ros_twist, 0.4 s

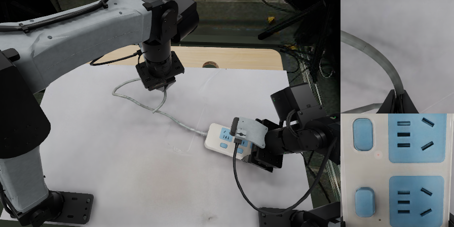R 181 -195 22, 6 32 -95, 97 -26 -3, 70. L 320 49 89, -1 -1 -100, 48 -88 0, 6. Camera 53 -5 558, 37 6 -93, 7 -100 -3

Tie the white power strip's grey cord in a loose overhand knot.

right_twist: {linear: {x: -0.017, y: -0.004, z: 0.003}, angular: {x: 0.03, y: -0.01, z: -0.02}}
right_gripper: {position: 0.055}
left_twist: {linear: {x: -0.098, y: -0.041, z: 0.009}, angular: {x: -0.06, y: -0.08, z: -0.67}}
left_gripper: {position: 0.000}
